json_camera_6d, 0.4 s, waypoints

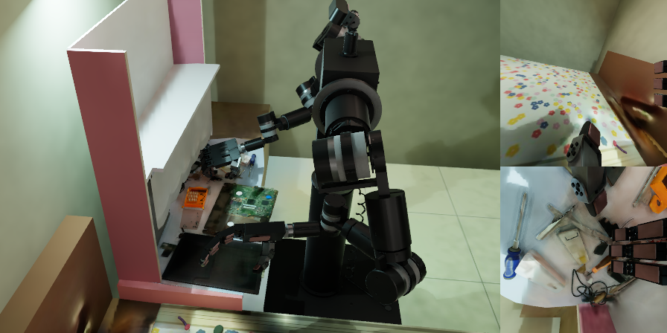R -140 36 2293, -28 96 6, -76 -26 59, 61, tips -26 90 163, -18 152 177, -28 176 156, -25 196 129. L -8 336 1526, -53 66 52, 64 -9 76, 122, tips -34 -91 164, 70 -223 214, 66 -250 188, 62 -267 155. Camera 1361, 0 -83 -56
{"right": {"position": [-0.140, 0.036, 2.293], "rotation": [-0.580, -0.122, -0.806, -0.765, -0.261, 0.589], "gripper": 0.061, "thumb": [-0.026, 0.090, 0.163], "index": [-0.018, 0.152, 0.177], "middle": [-0.028, 0.176, 0.156], "ring": [-0.025, 0.196, 0.129]}, "left": {"position": [-0.008, 0.336, 1.526], "rotation": [-0.552, -0.743, 0.378, 0.639, -0.087, 0.764], "gripper": 0.122, "thumb": [-0.034, -0.091, 0.164], "index": [0.070, -0.223, 0.214], "middle": [0.066, -0.250, 0.188], "ring": [0.062, -0.267, 0.155]}}

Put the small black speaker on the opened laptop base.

{"right": {"position": [-0.127, 0.042, 2.293], "rotation": [-0.605, -0.118, -0.787, -0.747, -0.258, 0.613], "gripper": 0.061, "thumb": [-0.026, 0.090, 0.164], "index": [-0.012, 0.149, 0.174], "middle": [-0.028, 0.176, 0.156], "ring": [-0.025, 0.196, 0.128]}, "left": {"position": [-0.008, 0.336, 1.526], "rotation": [-0.552, -0.743, 0.378, 0.639, -0.087, 0.764], "gripper": 0.122, "thumb": [-0.034, -0.091, 0.164], "index": [0.069, -0.223, 0.214], "middle": [0.065, -0.250, 0.188], "ring": [0.062, -0.267, 0.155]}}
